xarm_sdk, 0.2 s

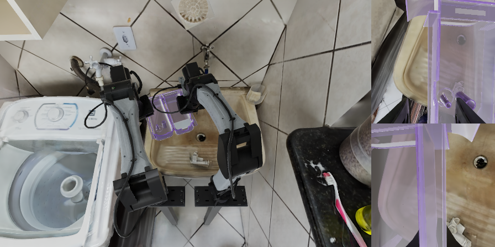R 309 15 -155, 28 30 -91, 33 -92 -20, 8. L 239 167 -86, 39 -6 -92, 35 -91 20, 41. Camera -186 -6 511, 54 2 -84, 0 -100 -3
right.set_servo_cartesian([309.1, 15.4, -154.9, -167.5, -20.6, 15.0])
right.set_gripper_position(65)
left.set_servo_cartesian([238.9, 167.3, -86.1, 167.5, -19.7, 25.2])
left.set_gripper_position(356)

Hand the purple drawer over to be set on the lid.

right.set_servo_cartesian([308.2, 15.6, -157.7, -167.4, -20.0, 15.0])
right.set_gripper_position(0)
left.set_servo_cartesian([238.6, 167.2, -86.1, 167.6, -19.7, 25.1])
left.set_gripper_position(345)
